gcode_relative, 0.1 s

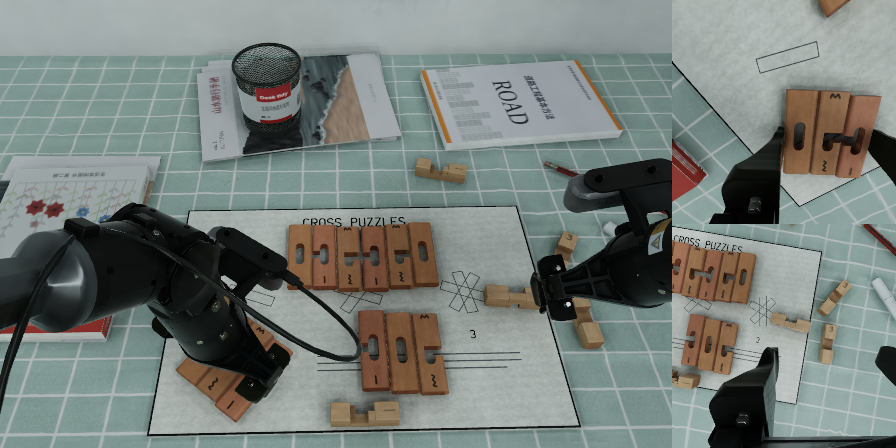R 318 -213 106, 41 8 -91, 19 -98 0, 99. L 285 137 21, 10 -8 -99, -59 -81 0, 86. Camera 30 35 560, 62 -1 -78, -1 -100 0

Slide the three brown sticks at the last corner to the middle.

T1 G91 G1 X0.0 Y0.0 Z0.0 A0.0 B0.0 C0.0 S99.5
T2 G91 G1 X1.7 Y-7.7 Z-0.4 A-0.1 B0.3 C5.0 S81.6
